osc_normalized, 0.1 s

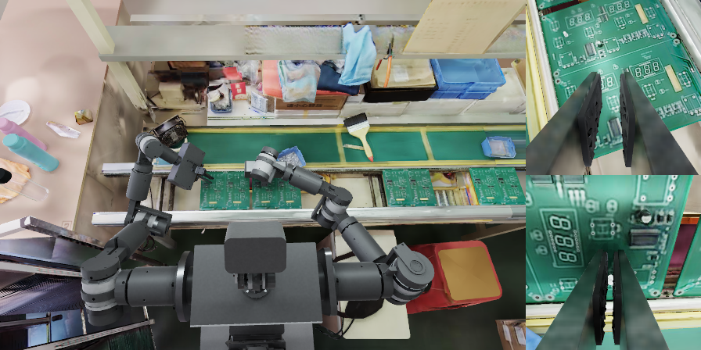R 428 -35 126, 10 6 -99, 1 100 6, 3. L 406 182 175, -16 -59 -79, -95 32 -5, 11. Camera -28 -3 1302, 37 -3 -93, -2 -100 2

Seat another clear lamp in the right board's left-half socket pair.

[0.000, -0.001, -0.005, 0.000, 0.000, 0.000, 1.00, 0.000, 0.000, 0.000, 0.000, 0.000, 0.000, 0.77]
